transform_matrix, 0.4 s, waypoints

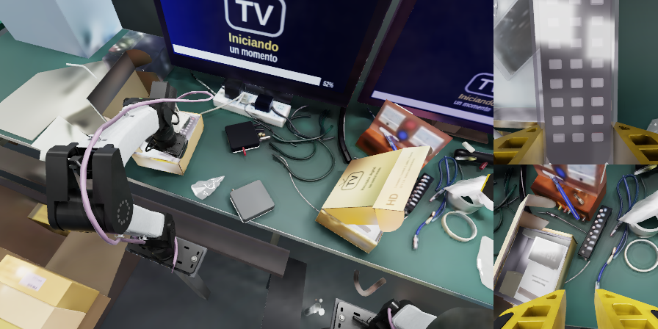R 273 -362 302, 62 17 -77, 5 -98 -17, 20. L 250 380 114, 25 22 -94, 6 -98 -21, 42. Camera -123 -3 750, 52 20 -83, 35 -94 0
right matrix: 0.784 0.055 0.619 0.273 -0.065 -0.983 0.169 -0.362 0.618 -0.173 -0.767 0.302; gripper: 0.020
left matrix: 0.967 0.063 0.248 0.250 0.008 -0.976 0.220 0.380 0.256 -0.210 -0.943 0.114; gripper: 0.042

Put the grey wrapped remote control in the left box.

left matrix: 0.951 0.097 0.294 0.269 0.022 -0.968 0.249 0.405 0.309 -0.230 -0.923 0.116; gripper: 0.000
